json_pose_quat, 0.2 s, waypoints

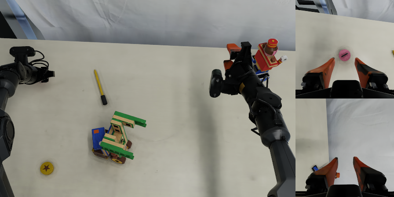R 487 -255 297, 91 20 -35, 36 1 93, 47. L 541 397 56, 49 6 -87, 11 -99 0, 60. Camera -17 -42 989, 46 2 -89, 4 -100 0
{"right": {"position": [0.487, -0.255, 0.297], "rotation": [0.341, 0.536, 0.623, 0.457], "gripper": 0.047}, "left": {"position": [0.541, 0.397, 0.056], "rotation": [0.015, -0.965, -0.054, -0.256], "gripper": 0.060}}

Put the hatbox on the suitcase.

{"right": {"gripper": 0.046}, "left": {"position": [0.549, 0.396, 0.050], "rotation": [0.020, -0.965, -0.053, -0.258], "gripper": 0.059}}
